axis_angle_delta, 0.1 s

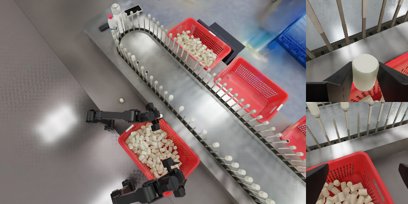R 355 -235 410, 78 0 -63, 0 -100 -1, 86. L 382 121 260, 77 -5 -63, -9 -99 -4, 23. Camera 241 -93 1342, 12 29 -95, 93 -36 1

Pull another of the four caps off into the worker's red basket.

right position: 0.0 0.0 0.0
left position: -2.1 -3.5 -5.2; rotation: 0.12 0.74 -0.67 6.1; gripper: 0.0
